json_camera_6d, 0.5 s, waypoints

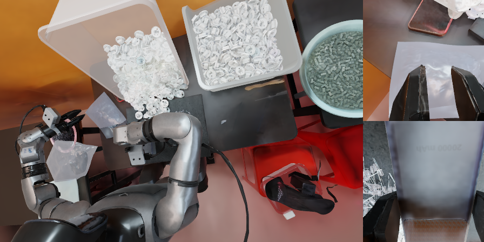R -139 68 666, 13 15 98, -99 13 11, 55. L -396 -28 683, 64 -55 53, 72 67 -18, 20. Camera 696, -21 -2 -98
{"right": {"position": [-0.139, 0.068, 0.666], "rotation": [0.107, 0.981, -0.162, -0.986, 0.126, 0.108], "gripper": 0.055}, "left": {"position": [-0.396, -0.028, 0.683], "rotation": [0.259, -0.503, -0.825, 0.719, 0.670, -0.183], "gripper": 0.020}}

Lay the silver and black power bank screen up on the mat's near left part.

{"right": {"position": [-0.159, 0.094, 0.684], "rotation": [0.196, 0.978, -0.077, -0.955, 0.208, 0.212], "gripper": 0.040}, "left": {"position": [-0.396, -0.028, 0.683], "rotation": [0.258, -0.503, -0.825, 0.718, 0.671, -0.184], "gripper": 0.020}}
